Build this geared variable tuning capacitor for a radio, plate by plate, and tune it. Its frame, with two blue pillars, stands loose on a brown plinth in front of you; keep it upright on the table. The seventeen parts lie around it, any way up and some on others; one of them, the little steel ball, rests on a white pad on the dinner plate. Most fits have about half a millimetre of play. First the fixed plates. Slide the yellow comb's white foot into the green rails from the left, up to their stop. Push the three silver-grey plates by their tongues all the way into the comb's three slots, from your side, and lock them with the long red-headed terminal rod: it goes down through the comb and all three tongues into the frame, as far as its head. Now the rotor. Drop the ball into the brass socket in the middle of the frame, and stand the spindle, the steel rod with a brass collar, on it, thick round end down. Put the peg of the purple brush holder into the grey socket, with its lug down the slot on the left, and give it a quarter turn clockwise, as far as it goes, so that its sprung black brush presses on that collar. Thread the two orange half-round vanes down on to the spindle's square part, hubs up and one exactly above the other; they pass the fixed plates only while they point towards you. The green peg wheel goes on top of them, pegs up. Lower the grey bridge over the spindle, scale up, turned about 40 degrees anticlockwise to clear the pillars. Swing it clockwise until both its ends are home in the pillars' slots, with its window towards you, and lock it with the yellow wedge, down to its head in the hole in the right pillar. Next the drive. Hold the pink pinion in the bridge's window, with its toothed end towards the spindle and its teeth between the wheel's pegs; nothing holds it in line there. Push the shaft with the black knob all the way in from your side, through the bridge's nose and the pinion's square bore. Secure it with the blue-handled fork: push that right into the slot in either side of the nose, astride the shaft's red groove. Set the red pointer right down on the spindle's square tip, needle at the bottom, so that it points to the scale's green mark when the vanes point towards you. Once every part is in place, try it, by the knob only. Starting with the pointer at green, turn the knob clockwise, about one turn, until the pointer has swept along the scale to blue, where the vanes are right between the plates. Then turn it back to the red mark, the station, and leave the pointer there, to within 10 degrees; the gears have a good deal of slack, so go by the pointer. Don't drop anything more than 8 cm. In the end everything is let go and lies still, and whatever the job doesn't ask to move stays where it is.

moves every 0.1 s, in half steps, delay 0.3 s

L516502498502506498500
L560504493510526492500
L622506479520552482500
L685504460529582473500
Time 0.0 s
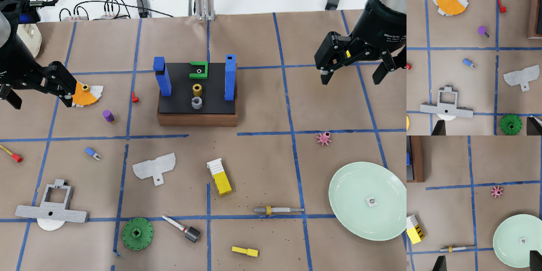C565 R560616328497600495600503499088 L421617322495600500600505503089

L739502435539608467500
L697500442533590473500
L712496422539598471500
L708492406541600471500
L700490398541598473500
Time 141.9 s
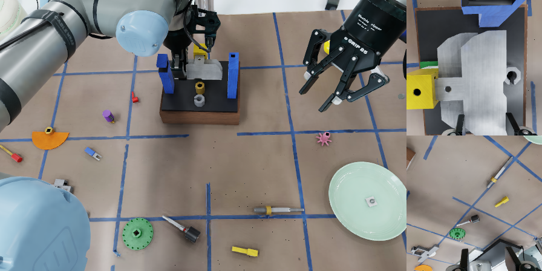C565 R542613318457583465561498421043 L479661373501600500494500400048

hold
hold
hold
hold
hold
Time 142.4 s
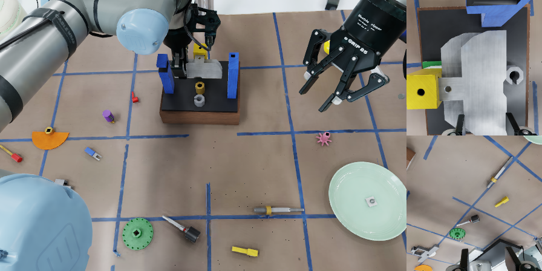C565 R542613318457583465561498421043 L479661374501600500494500400048

L500500504
L500498510
L500498514500502498490
L500498516
L502498516
L502498516
L502498514
L502498514
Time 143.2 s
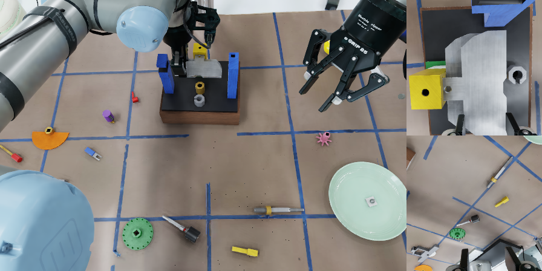C565 R542613318457583465561498421043 L479661375502600500494500400048

L500498512
L500498512
L500498512
L500498510
L502498510
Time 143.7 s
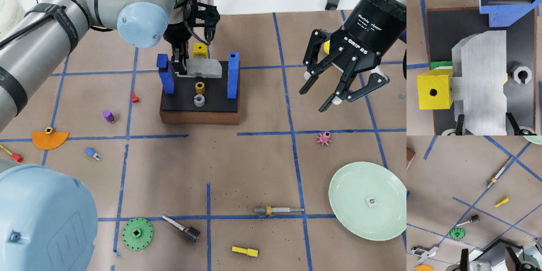C565 R542613318457583465561498421043 L480661377502600500493500400048

L502498508
L502498508
L502498508
L500500508
L500500510
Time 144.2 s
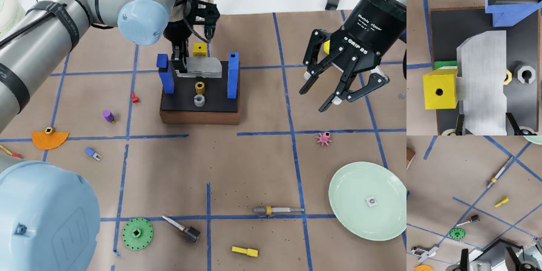C565 R542613318457583465561498421043 L480661379502600500493500400048

L500500510
L500500510
L502500508
L502498504
L502500504
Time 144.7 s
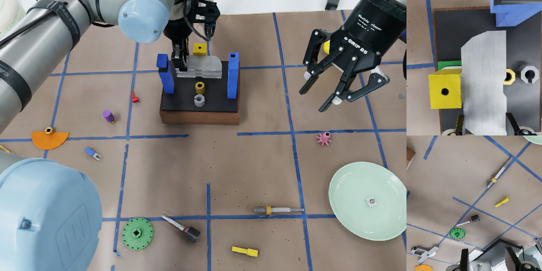C565 R542613318457583465561498421043 L480661380502600500493500400048

hold
hold
hold
L500498502500500500514
L500498500500500500509
L500498500500500500509
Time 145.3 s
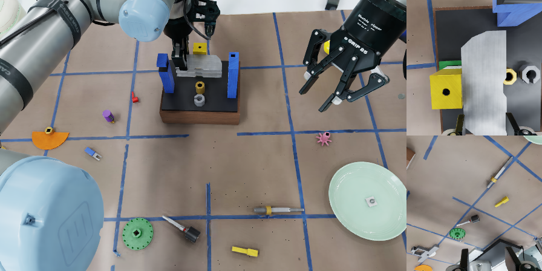C565 R542613318457583465561498421043 L480661381502600500493500400048

L500498500500500500509
L500500500500500500506
hold
hold
hold
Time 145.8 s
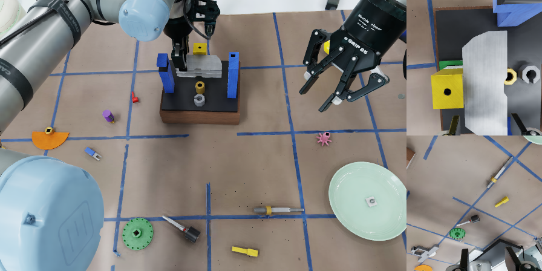C565 R542613318457583465561498421043 L480661381502600500493500400058

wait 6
L500500500
L500492500
L500486500
L500464500
L500442502
L500408502502494500500
L500380502504490498500
L500354502506482498500
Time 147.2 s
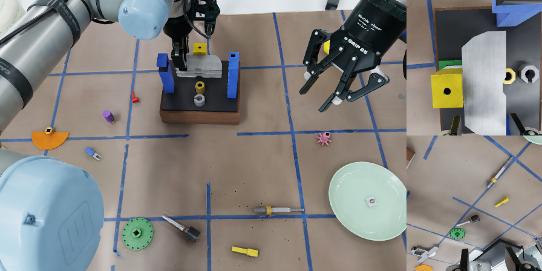C565 R542613318457583465561498421043 L480660381502600499493499400057

L500336500508476498500
L500348500506476498500
L500366500506478498500
L500406500504484498500
L500438500504490500500
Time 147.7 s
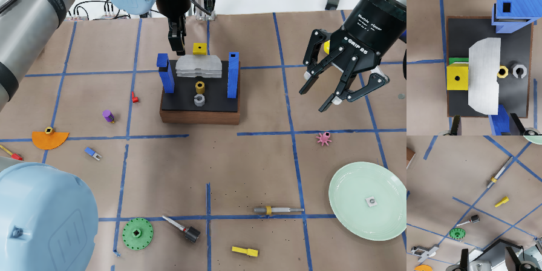C565 R542613318457583465561498421043 L480643381502600501499501400057

L500464500502494500500
L500480500
L500488500
L500492500
L500494500
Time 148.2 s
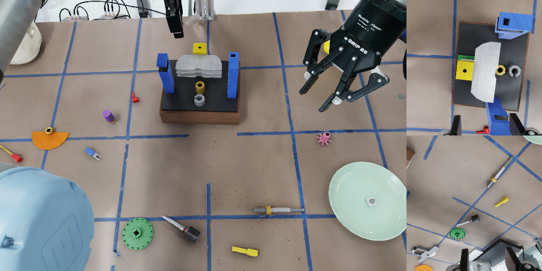C565 R542613318457583465561498421043 L480630381503600503507503400057

L500496500
hold
hold
hold
hold
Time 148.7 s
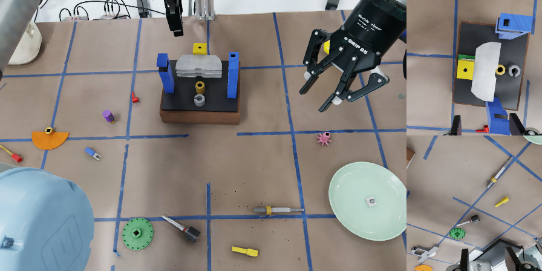C565 R542613318457583465561498421043 L480628381503600503508503400057

hold
L496504502500498500500
L482510508502492500500
L460522515504480500500
L432536523504468500500
L403550532506454502500
L373564535508440502500
L345576535512426502500
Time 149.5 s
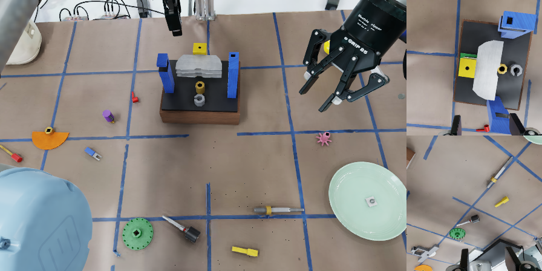C565 R542613318457583465561498421043 L478629382503600504511504401057

L321588530514414502500
L296598520516404502500
L278606507518396500500
L264612489520388500500
L316588484516412500500
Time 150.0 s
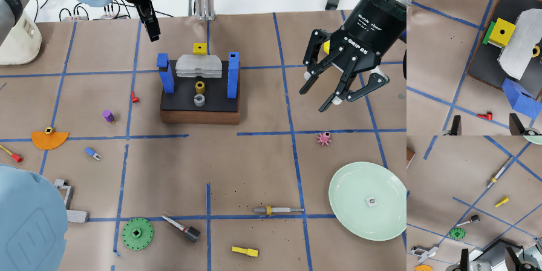C565 R542613318457583465561498421043 L458639387499600510542509410057

L309590468518408498500
L303592448520404498500
L284602425524392497500
L329580434520412498500
L324582414522406498500
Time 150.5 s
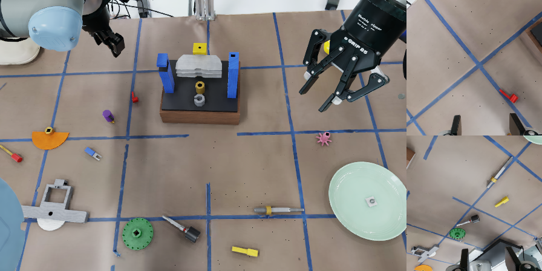C565 R542613318457583465561498421043 L427654386493598517581516444057

L324582394524402495500
L313586370526394495500
L313588348530386495500
L322584332532386495500
L340576321532388495500
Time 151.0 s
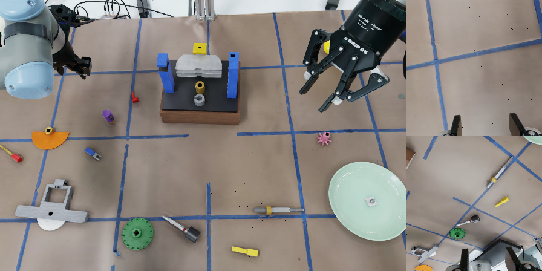C565 R542613318457583465561498421043 L399667375484596523598518492057

L360566319532394495500
L382556322532402495500
L402546332530412495500
L421538348528422497500
L439530367524434497500
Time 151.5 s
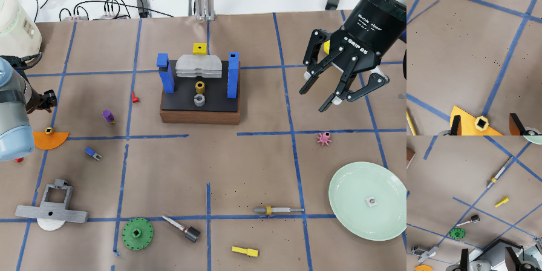C565 R542613318457583465561498421043 L373678351472593525586512550057

L456522393518446498500
L470516423514462498500
L481510450508476500500
L489506470504486500500
L494504484502492500500
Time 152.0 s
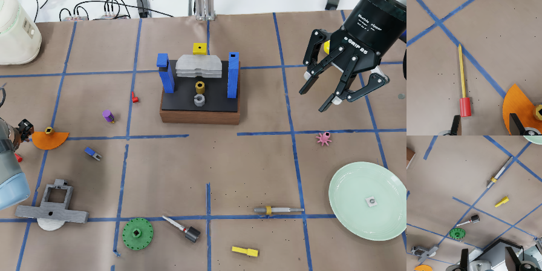C565 R542613318457583465561498421043 L361684329464590525560502580057

L498504492
L500502496
L500502496
hold
hold
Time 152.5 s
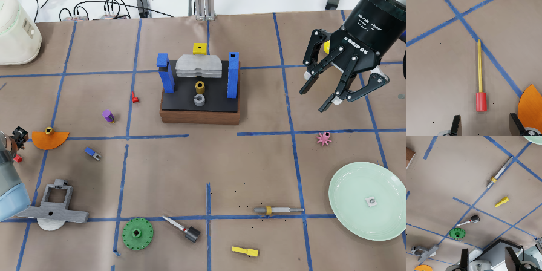C565 R542613318457583465561498421043 L359685325462589524553500585057

hold
hold
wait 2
L496508504500502500474
L492518506500502500474
L490524508500502500474
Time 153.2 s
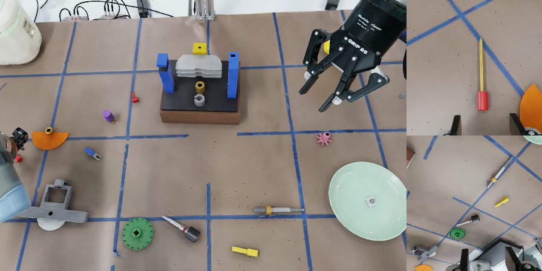C565 R542613318457583465561498421043 L359685324462589524552500585057

L488530508
L488528508500502500484
L488526508
L490524508
L490522508
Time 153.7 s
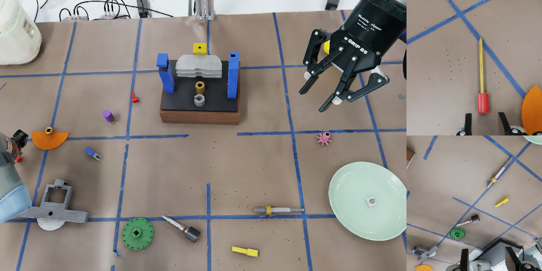C565 R542613318457583465561498421043 L358687325462589524553500585031

L492520506
L492518506
L492516506
L492516506
L494514506
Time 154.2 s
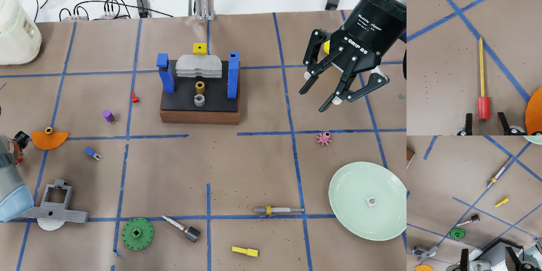C565 R542613318457583465561498421043 L357691326462589525553500584031

L494514506502502502500
L494512504
L496510504
L496510502
L498510502
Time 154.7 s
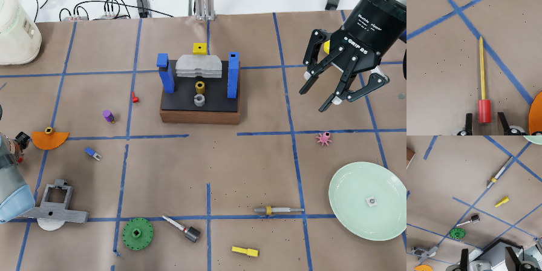C565 R542613318457583465561498421043 L356693326462589525554499584031

L498510502
L498510502
L498510502
L496510502
L496508504
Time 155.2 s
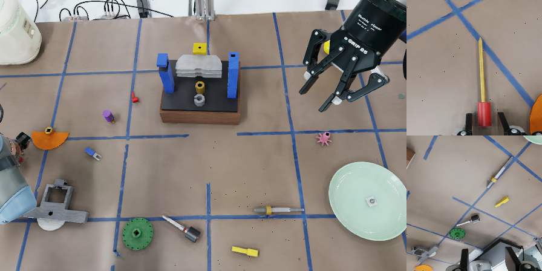C565 R542613318457583465561498421043 L355694327461588526554499584031

L496508504
L496508504
L496508504
L498506504
L498506502
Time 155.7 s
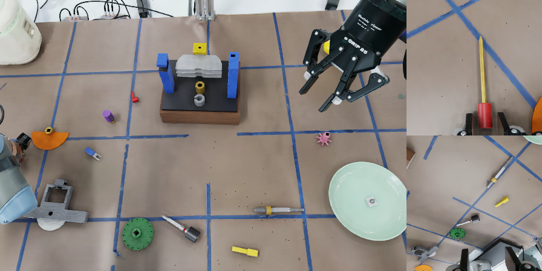C565 R542613318457583465561498421043 L355695327461589526554499584031

L498504502
hold
hold
hold
hold
